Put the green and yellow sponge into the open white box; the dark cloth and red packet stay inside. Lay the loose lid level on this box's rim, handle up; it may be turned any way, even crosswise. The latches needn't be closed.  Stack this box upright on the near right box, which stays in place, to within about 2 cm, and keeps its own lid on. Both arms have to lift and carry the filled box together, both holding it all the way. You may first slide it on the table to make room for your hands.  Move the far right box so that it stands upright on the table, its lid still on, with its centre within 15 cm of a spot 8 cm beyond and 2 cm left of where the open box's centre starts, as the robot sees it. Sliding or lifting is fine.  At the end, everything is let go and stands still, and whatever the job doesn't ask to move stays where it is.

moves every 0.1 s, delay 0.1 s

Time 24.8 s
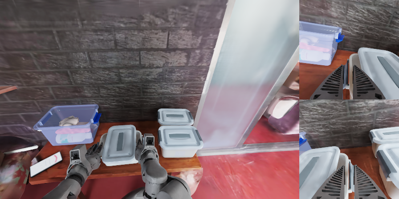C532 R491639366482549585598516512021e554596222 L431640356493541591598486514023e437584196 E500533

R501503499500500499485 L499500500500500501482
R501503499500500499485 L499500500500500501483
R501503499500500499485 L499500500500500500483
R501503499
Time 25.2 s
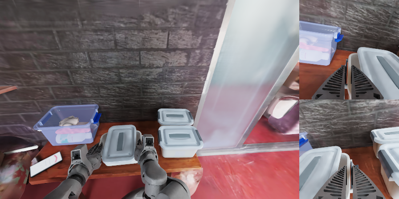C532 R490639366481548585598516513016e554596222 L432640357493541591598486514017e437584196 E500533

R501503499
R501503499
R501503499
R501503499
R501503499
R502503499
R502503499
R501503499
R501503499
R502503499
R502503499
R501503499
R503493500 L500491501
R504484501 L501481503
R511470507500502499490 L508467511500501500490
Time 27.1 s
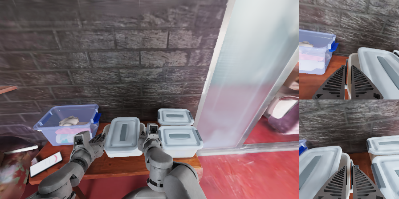C532 R496624370484550585598515510016e551596226 L438624363496542591598486511016e436587202 E500533

R531454518501504500490 L529452523502503500490
R539460514501503500490e484498516 L536459519501503500490
R544464512501503499490e489499516 L541463516
R551473507501503499490 L548472511
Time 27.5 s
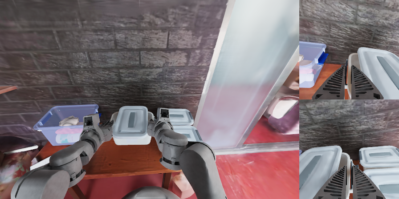C532 R512606377488550586599515506016e546596233 L453607372500542591599486506017e439594216 E500533

R554478505 L551477508501501500490
R557485501 L554485504
R558490498500501499490 L555490501
R558496496 L555495499
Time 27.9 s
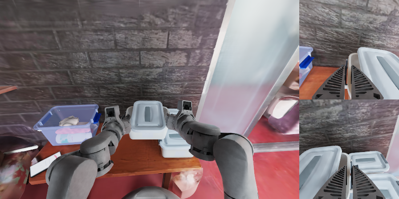C532 R534600378489549586599515504015e550597238 L476601373501541591599486505017e447598226 E500533

R557498496e533506503 L554497498501501500490
R534499497e525504500 L532499500e509501508
R536500497 L533500499
R526500498e515501498 L523498500e506501510
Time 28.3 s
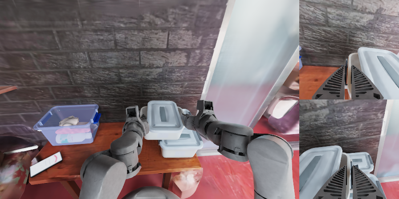C532 R551600377489549586599516504015e558599240 L492600373501541591599487504017e453599230 E500533

R513500499e505500497 L510499501e497501509
R526500498 L523498500
R526500498e514500497 L523498500e506501511
R513502499e505500497 L510499501e498501510
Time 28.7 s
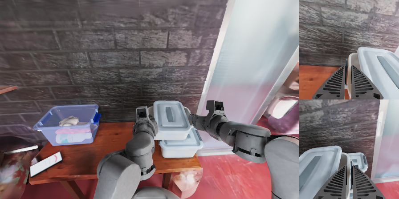C532 R559599377489549586599515504015e564599240 L500600372502541591599487504017e455599233 E500533

R523502499 L520498500
R523501499e514500496 L520497500e507500510
R513501499e507500496 L510498501e500501509
R525501498500501500490 L522498500
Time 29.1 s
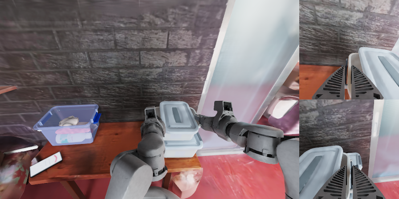C532 R565600376489549586599515504015e570599240 L506600372502541591599487504016e457599237 E500533

R524501498e518498494 L522498499e506500512
R523506499 L521503500
R514506500e516497488 L511503501e499500508
R520510499 L517507500
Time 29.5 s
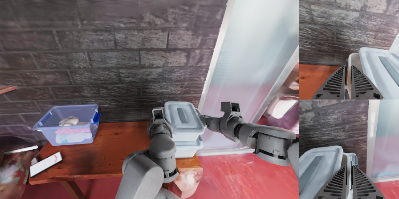C532 R573600376489549586599515504015e575599238 L514601372502541591599487504016e458599240 E500533

R515514499 L512511500
R509519499 L506516500
R503517499e516493479 L500514500e498500493
R502515499e516493482 L500512500e502500489
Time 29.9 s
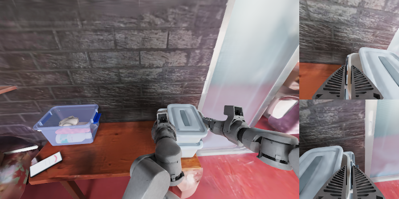C532 R576606376489549587599515504015e581597231 L517606372502540591599487504016e458599240 E500533

R503509499 L500507499
R502505500 L499503499
R502505500
R502505500
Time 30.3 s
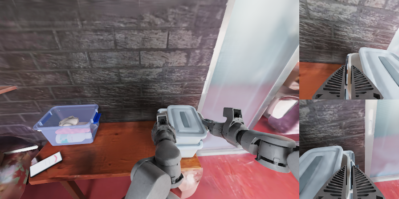C532 R576607376489548587599515504015e585596228 L517608372502540592599487504016e458599239 E500533

R502505499
R502504499
R502504499
R502504499
R502504499
R502504499
R502505499
R502504499
R502504499
R502504499499501499514 L500501500499500500514
R502504499499501499512 L500501500499500500510
R502504499499501499511 L499501499500500500509
R500503500
R499502500
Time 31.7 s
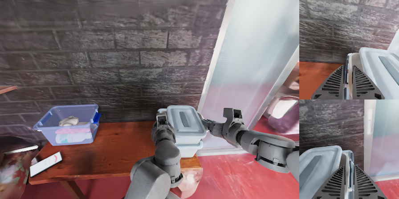C532 R577608375491549587599514503025e584596228 L517608372502541591599487504025e458599239 E500533

L502499500
Re500500498 Le497500504
R502490500 L499489500
R503480500 L497478500
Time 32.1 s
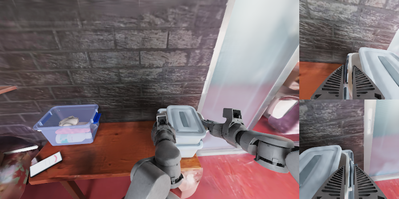C532 R577608375490550586599514503025e585596230 L517607372501540592599487504025e458599239 E500533

R514474498501500500510 L491476508498502493500
R521474494501500500510e523494504 L485479515496504486500
R530486488501500500522e534486484 L481490524494505480505
R539498484500501499518 L483502529493507476505
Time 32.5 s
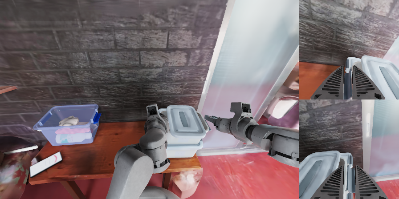C532 R584598373490548587599515503041e590594231 L510600378512544589595470502026e458599241 E500533

R533505484499500499519 L490516534493507475509
R525504488499500500511e521483474 L498526537494507475506
R514502493500500500506e517486481 L505537540493507475510e480500527
R506501496 L507540542493507475507e474498535
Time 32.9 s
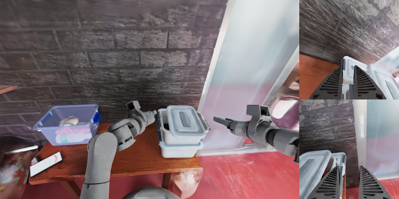C532 R594599369490549587599515503059e597590224 L506609390534543584581441498035e456599245 E500533

R502500499 L502542545493506476511
R503498500 L503541545493506475508
R502498500 L503530536495505481507
R502498500e508494495 L500520528497503487500
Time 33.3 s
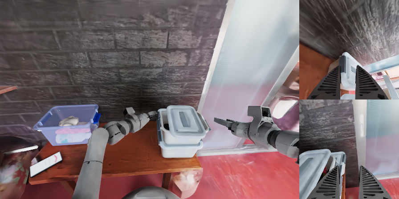C532 R594600368490549586599515503059e599588222 L508628408556534575553416498047e446597261 E500533

R502499500e509493495 L500516524497502489505
L499518523497502489500
L500515522498502489505
L498515522497502490500
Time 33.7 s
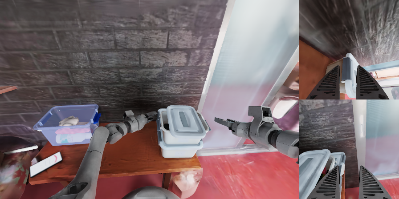C532 R595599369490549587599515503059e601587221 L509634415563528572541409499052e442593272 E500533

L497508515498501495500
L496501508
L498498503
hold
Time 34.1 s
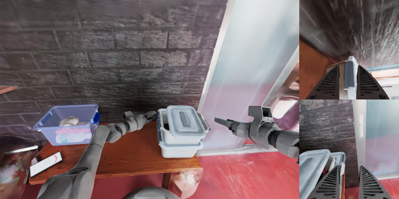C532 R595599368490549587599515503059e601587221 L509637419566525571535406501054e439588281 E500533

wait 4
L507502501
L515504501
L520504500
L519504500501500499500
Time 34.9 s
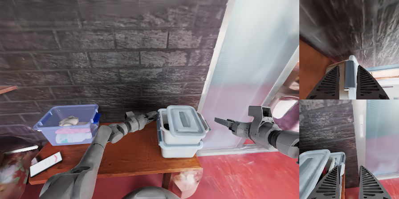C532 R595599368490549587599515503059e601586220 L512639419566525571535406501054e440588282 E500533

L516503500
L514503500
L509500500500500500460
L504499500500500500460
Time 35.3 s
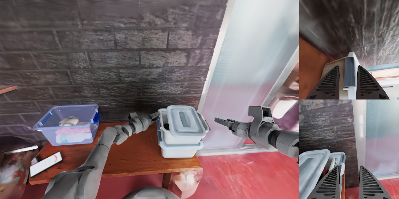C532 R595599368490549587599515503059e601586220 L517640420566525571535406500045e443588283 E500533

L501499500500500500463
L501501500500500500471
L501501500500500500471
L501501499500500500471
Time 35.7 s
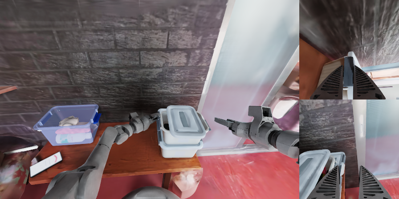C532 R595599368490549587599515503059e601586220 L517639420566524571534406500029e443588282 E500533

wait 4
L491501498500499500490
L482501497500498500490
L465502496499497500490
L454502494499496500490
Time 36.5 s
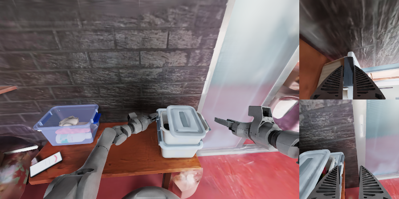C532 R595599368490549587599515503059e601586220 L511639419564524573534406500028e441589279 E500533

L446503492499495501490
L444504490499495500490
L443504488499495500490
L443503487500496500490
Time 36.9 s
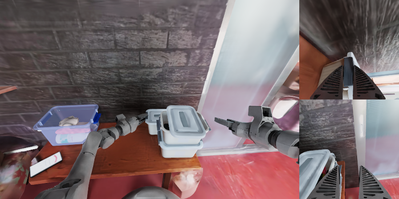C532 R595599368490549587599515503059e601586220 L492639417559524577534406503028e436592272 E500533

L445503483499495500490
L444503481499494501490
L448504473499493501490
L449504468499491500490
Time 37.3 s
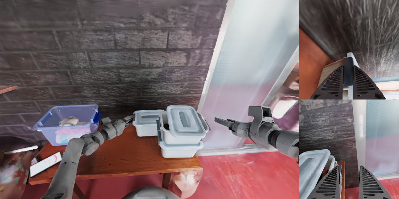C532 R595599368490549587599515503059e601586220 L467638409551524583534406506028e430594258 E500533

L455505458499490500490
L460505452499489499490
L467505450499488499490e524507439
L471505452499487499490e529503442
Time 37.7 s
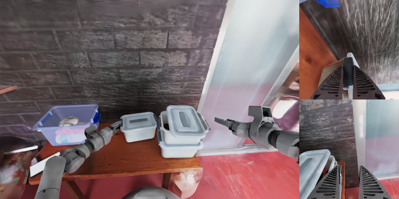C532 R595599368490549587599515503059e601586220 L450639393538524590533406511028e434597239 E500533

L481504462499490500490
L486504472499493500490
L491504486499497499523
L495503494499499499523
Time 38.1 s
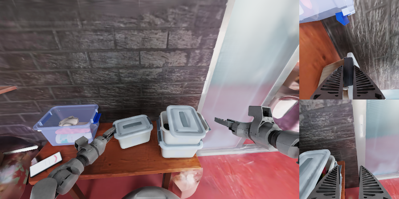C532 R595599369490549587599515503059e601586220 L445639382529524593532406514028e441597225 E500533

L498503498499499500521
hold
L501498500
L499498501
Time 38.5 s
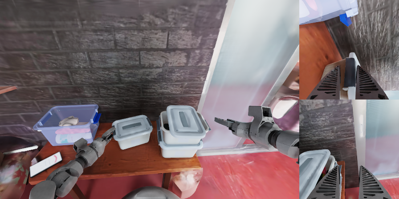C532 R595599369490549587599515503059e601586220 L444640381528525593532406516048e441597224 E500533

L499498501
L497496492
L494494483
L493489472
L494485465
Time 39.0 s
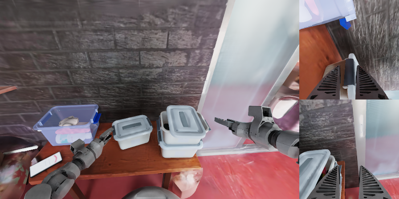C532 R595599369490549587599515503059e601586220 L442638377527524593532406515048e441596220 E500533

L494478462500501499512e498488465
L495473462499501499512e498486465
L497479470499501500510
L501485479499501501505
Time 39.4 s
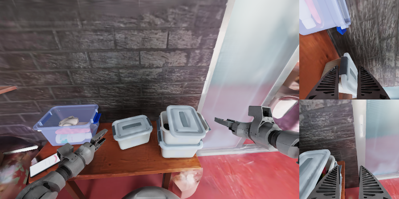C532 R595599369490549587599515503059e601586221 L438627363528524593531406515061e442592208 E500533

L502493489
L503498495
L502500498
L502500499
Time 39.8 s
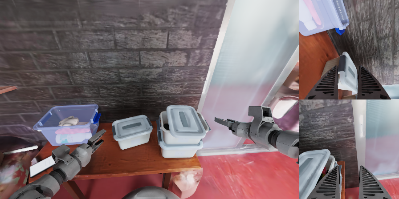C532 R595599369490549587599515503059e601586220 L438626360527525593532407516063e442590204 E500533

L502499499
L503499499
hold
hold
hold
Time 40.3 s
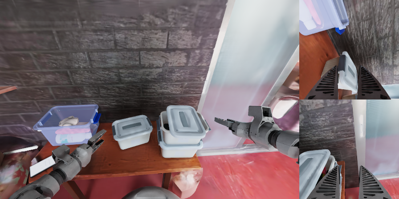C532 R595599369490549587599515503059e601586220 L439625360528525593532406516063e442590204 E500533

hold
hold
hold
hold
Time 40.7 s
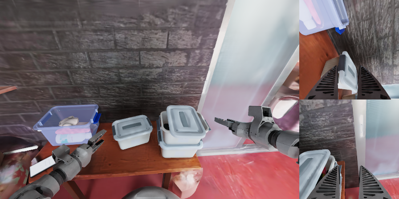C532 R595599369490549587599515503059e601586220 L439625360528525593532406516063e442590204 E500533

hold
hold
hold
hold
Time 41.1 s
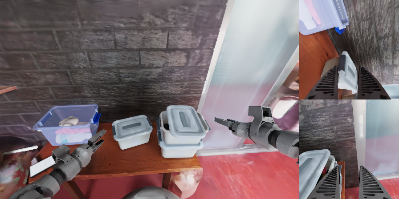C532 R595599369490549587599515503059e601586220 L439625360528525593532406516063e442590204 E500533

hold
hold
hold
hold
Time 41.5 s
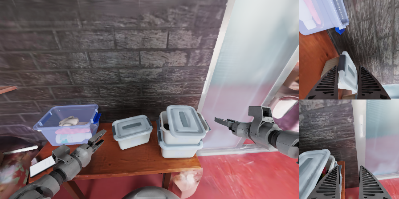C532 R595599369490549587599515503059e601586220 L439625360528525593532406516063e442590204 E500533

done
